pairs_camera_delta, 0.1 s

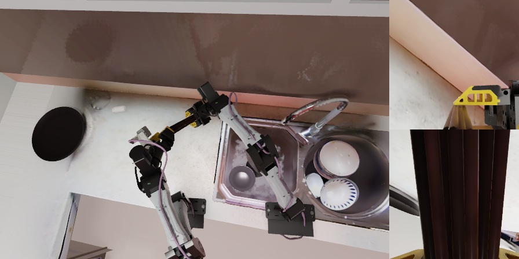R -20 -45 1114, -64 33 69, 50 87 5, 32. L -129 11 990, 19 -77 61, 66 -36 -66, 66. Camera 1373, -16 -30 -94

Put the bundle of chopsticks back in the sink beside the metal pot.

R: position x=+35 y=+13 z=+17 rotation rx=+2.3 ry=+4.0 rz=-4.2 grip=-32 | L: position x=-14 y=-1 z=+3 rotation rx=-3.3 ry=+1.0 rz=-0.9 grip=+1
